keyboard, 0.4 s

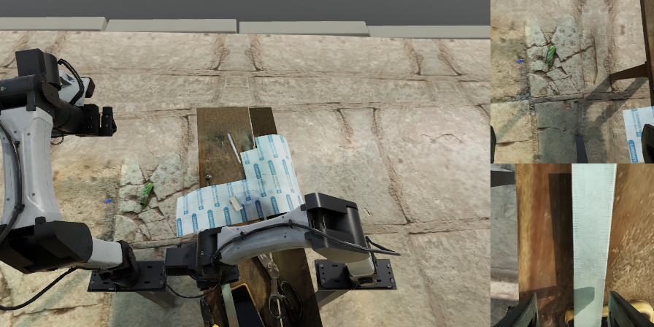R -71 833 168, -2 100 0, 97 2 25, 48. L -369 571 458, -2 89 45, 100 0 3, 98. Camera 873, 0 85 53, 100 0 0

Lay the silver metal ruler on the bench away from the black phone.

R> x1
